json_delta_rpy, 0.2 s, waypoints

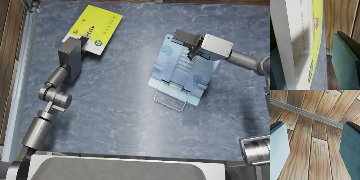R 483 -123 271, 29 95 10, -37 2 93, 46. L 558 219 67, 88 -29 -37, 35 -11 93, 33. Camera 62 -11 957, 33 2 -94, 5 -100 0

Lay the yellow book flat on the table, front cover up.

{"right": {"position": {"x": -0.1, "y": 0.0, "z": 0.2}, "grip": 0.55}, "left": {"position": {"x": 0.5, "y": -0.2, "z": -3.3}, "rotation": {"roll": 0.3, "pitch": 1.7, "yaw": 0.0}, "grip": 0.62}}
